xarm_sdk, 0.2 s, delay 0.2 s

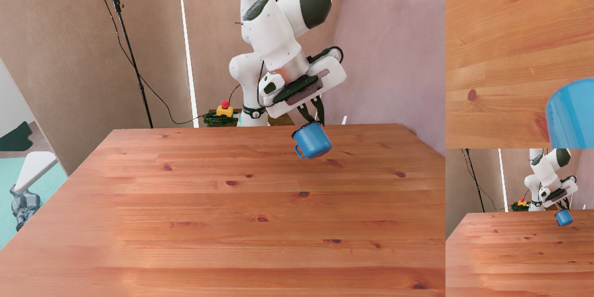R 488 106 134, 2 57 -82, -14 -81 -56, 9. Camera 1008 -178 413, -83 0 -55, 3 100 -4
arm.set_servo_cartesian([487.8, 105.7, 134.1, -145.7, 4.0, -7.3])
arm.set_gripper_position(95)

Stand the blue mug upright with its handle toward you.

arm.set_servo_cartesian([514.3, 63.4, 141.8, -146.8, 18.7, -17.5])
arm.set_gripper_position(0)
